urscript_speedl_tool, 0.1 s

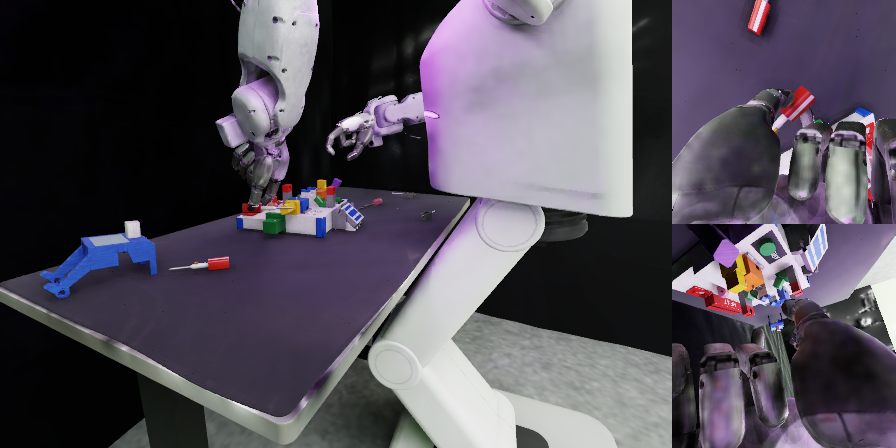R 15 67 1007, -29 82 -49, 96 26 -13, 36, tips -41 -72 200, -38 -116 199, -18 -75 99, 1 -78 90, 19 -87 80. L -167 149 680, -49 87 -9, -3 9 100, 16, tips -41 83 194, -40 108 195, -17 75 101, 3 76 93, 21 82 84. Camera 243, 0 26 97, 100 0 0

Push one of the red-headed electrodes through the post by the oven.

speedl(in_tool([0.000, 0.000, 0.000, 0.00, 0.00, 0.00]), a=5) # right
rq_move(152) # right
set_thumb([0.000, 0.000, 0.000]) # right
set_index([0.000, 0.000, 0.000]) # right
set_middle([0.000, 0.000, 0.000]) # right
set_ring([0.000, 0.000, 0.000]) # right
set_little([0.000, 0.000, 0.000]) # right
speedl(in_tool([0.100, 0.030, -0.014, -0.03, 0.07, 0.07]), a=5) # left
rq_move(255) # left
set_thumb([0.000, 0.000, 0.000]) # left
set_index([0.000, 0.000, 0.000]) # left
set_middle([0.000, 0.000, 0.000]) # left
set_ring([0.000, 0.000, 0.000]) # left
set_little([0.000, 0.000, 0.000]) # left
